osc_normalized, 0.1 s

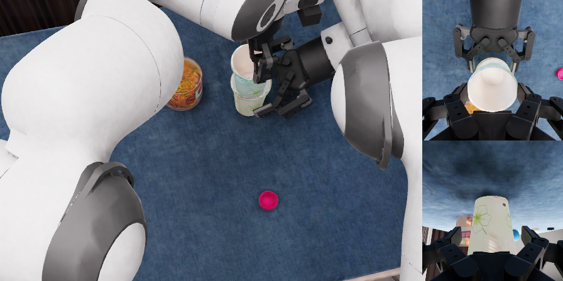R 563 -192 49, 0 87 -50, -100 1 0, 85. L 563 -188 159, 0 0 -100, -100 -4 0, 68. Camera 22 -1 1038, 42 -9 -90, -21 -98 0

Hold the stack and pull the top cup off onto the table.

[-0.001, 0.000, 0.075, 0.000, 0.000, 0.000, -1.00, 0.000, 0.000, 0.000, 0.000, 0.000, 0.000, -0.59]
